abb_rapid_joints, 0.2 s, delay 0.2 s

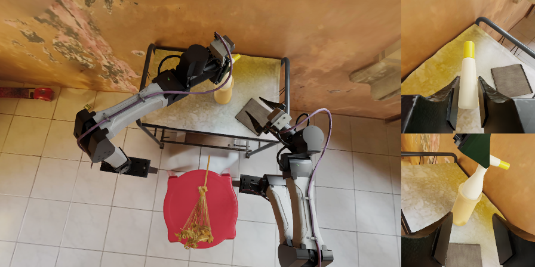R joints 5 40 30 9 -47 -23, 257 -170 934, 61 79 -1, 74 -56 37, 60. L joints -43 98 86 -5 1 -2, 389 -53 943, 69 -66 -30, -68 -73 3, 25. Camera -11 -10 1574, 22 1 -97, 15 -99 2
T_ROB_R: MoveAbsJ [5.5,39.9,30.2,8.9,-47.1,-22.7], vmax, fine, tool0;
T_ROB_R: g_MoveTo 59.8;
T_ROB_L: MoveAbsJ [-42.6,98.1,85.5,-4.6,1.2,-1.9], vmax, fine, tool0;
T_ROB_L: g_MoveTo 25.5;

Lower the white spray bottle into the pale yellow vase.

T_ROB_R: g_MoveTo 60.1;
T_ROB_L: MoveAbsJ [-42.8,98.8,83.7,-2.1,1.0,-1.9], vmax, fine, tool0;
T_ROB_L: g_MoveTo 0.0;
